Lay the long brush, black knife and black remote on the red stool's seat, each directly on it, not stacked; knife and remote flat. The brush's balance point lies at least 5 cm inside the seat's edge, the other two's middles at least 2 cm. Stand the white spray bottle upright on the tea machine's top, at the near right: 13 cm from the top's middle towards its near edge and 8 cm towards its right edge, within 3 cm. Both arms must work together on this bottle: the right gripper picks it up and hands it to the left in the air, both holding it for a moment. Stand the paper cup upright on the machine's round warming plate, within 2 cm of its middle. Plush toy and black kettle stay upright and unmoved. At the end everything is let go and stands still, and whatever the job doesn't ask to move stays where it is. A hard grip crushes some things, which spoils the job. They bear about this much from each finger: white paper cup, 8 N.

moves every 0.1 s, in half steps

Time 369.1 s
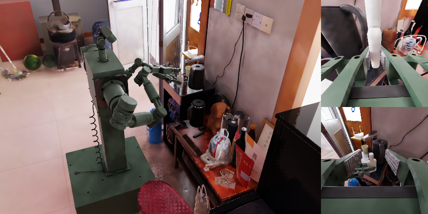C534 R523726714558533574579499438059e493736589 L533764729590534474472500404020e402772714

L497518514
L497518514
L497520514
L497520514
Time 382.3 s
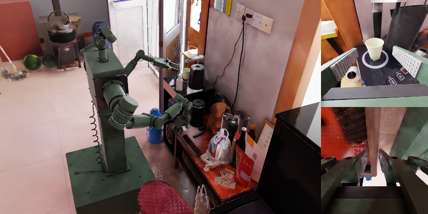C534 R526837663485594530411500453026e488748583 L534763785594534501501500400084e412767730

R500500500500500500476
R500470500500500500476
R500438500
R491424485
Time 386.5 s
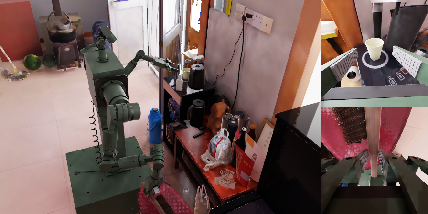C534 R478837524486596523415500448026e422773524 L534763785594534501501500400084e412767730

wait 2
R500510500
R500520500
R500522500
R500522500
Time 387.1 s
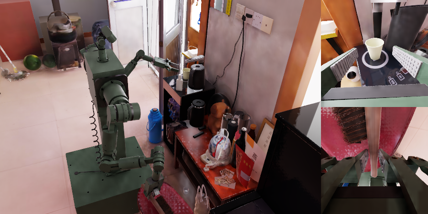C534 R479841524486596523415500448026e421773524 L534763785594534501501500400084e412767730

R497522501
R497522501
R498514499
R498508499
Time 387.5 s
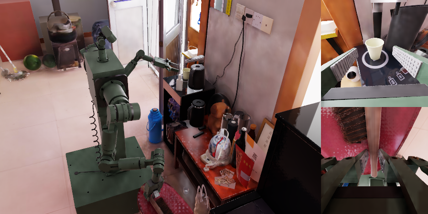C534 R478845524486596523415500448026e420773525 L534763785594534501501500400084e412767730

R500504500500500500531
R500500500500500500531
R500500500500500500527
R500500500500500500509
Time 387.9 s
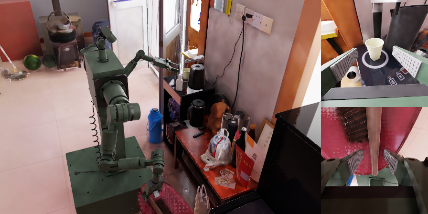C534 R478845524486596523415500448054e420773525 L534763785594534501501500400084e412767730

R500468500500500500491
R502438501500500500491
R522434531499500497494
R540434561
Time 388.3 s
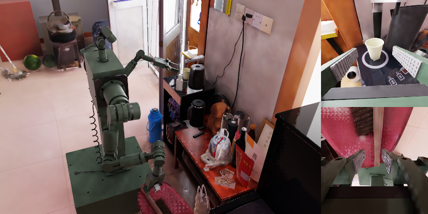C534 R480833529486596522415500448043e425774526 L534763785594534501501500400084e412767730

R538448561
R534462550
R519480527
R507496505
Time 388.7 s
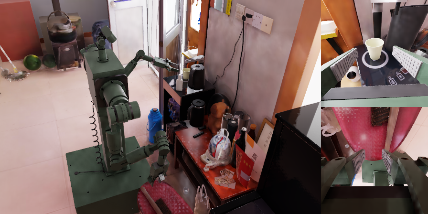C534 R486826537487597522415501448043e433777530 L534763785594534501501500400084e412767730

hold
hold
R508502507e506502502
R527510528503492497500e515502506
R553518556506484491500e525504512
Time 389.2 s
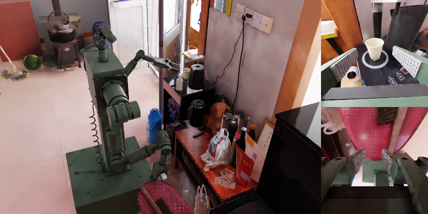C534 R490828542488596523417503444043e436777531 L534763785594534501501500400084e412767730

R575522582506476485500e535504521
R590524608506470481500e543504526
R598524630505464478500e553502530
R605520651504458474500e562500534
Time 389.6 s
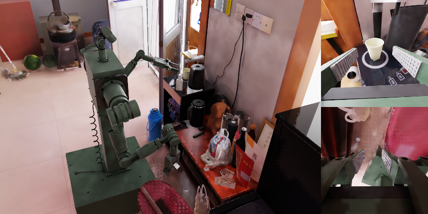C534 R512833568497597526436518426043e447778537 L534763785594534501501500400084e412767730

R605516666502454468500e567496538
R601510677501452466500e569492543
R594504683498450462500e572486546
R587498680495448459500e572480546
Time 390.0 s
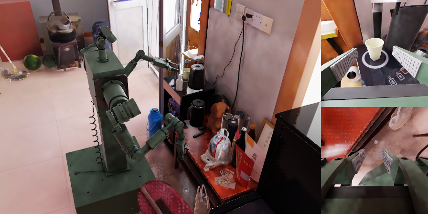C534 R534835608515595528476531408043e462775546 L534763785594534501501500400084e412767730

R577492672493448458500e569476547
R571488660492450456500e566472546
R564488645490452455500e558470543
R558486627488454456500e554468543
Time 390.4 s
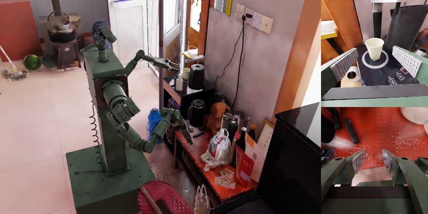C534 R548833639533589531517527405043e474770555 L534763785594534501501500400084e412767730

R555484609487458458500e547466538
R552482590488464461500e540470534
R544484572490468466500e532472528
R537486554492474473500e526478521
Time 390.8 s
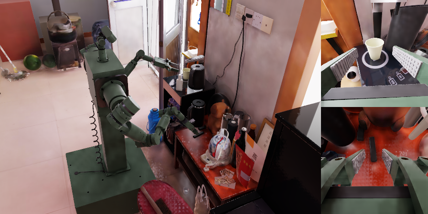C534 R560830661549579536550508414044e483763563 L534763785594534501501500400084e412767730

R527488535492482482500e518482518
R517492518494490489500e511490511
R507498505e503496503
R500500500
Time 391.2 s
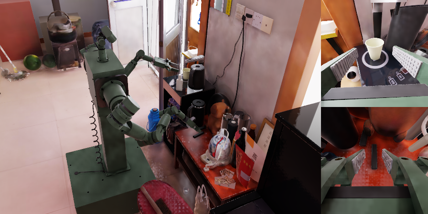C534 R564828665553576537558499419044e486761566 L534763785594534501501500400084e412767730

hold
hold
hold
R503510503
R507518505
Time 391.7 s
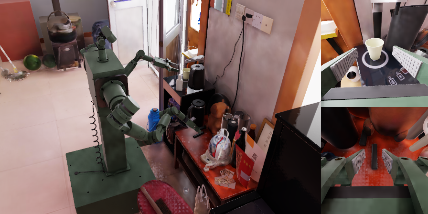C534 R564830666553576537558499419044e486761566 L534763785594534501501500400084e412767730

R507520503
R506520502
R506520502
R507520503
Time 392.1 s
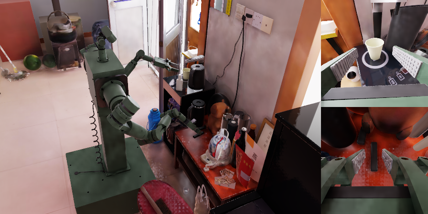C534 R565834666553576537558500419044e485760568 L534763785594534501501500400084e412767730

R507520503
R507520503
R507520503
R507520505
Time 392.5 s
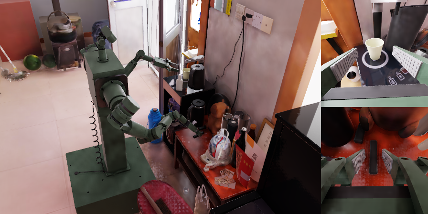C534 R567839667553576537558499419044e485758570 L534763785594534501501500400084e412767730

R503512503500500500460
R500504500500500500460
R500500500500500500470
R500500500500500500480
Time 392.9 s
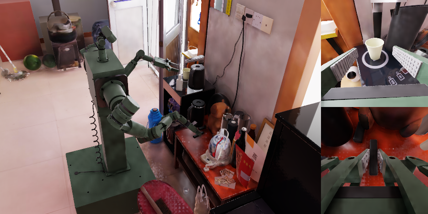C534 R567840667553576537558499419021e485758571 L534763785594534501501500400084e412767730

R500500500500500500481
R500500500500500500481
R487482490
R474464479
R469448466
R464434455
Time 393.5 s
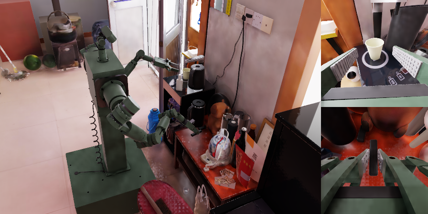C534 R561830662553576537558499419021e484763562 L534763785594534501501500400084e412767730

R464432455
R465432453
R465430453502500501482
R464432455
